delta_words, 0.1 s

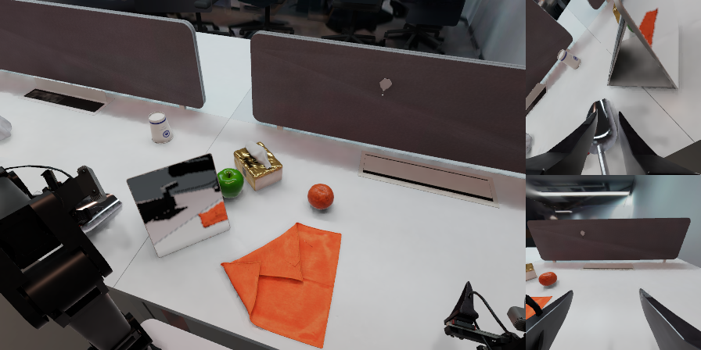R 396 517 208, 28 -3 96, 96 -1 -28, 88. L -379 547 432, 32 68 66, 52 46 -72, 31. Camera 697, 0 73 69, 100 0 0

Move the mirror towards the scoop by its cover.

R right 0 L right 15 up 8 away 5 tipaway 3 cw 4 tipleft 1 close 1
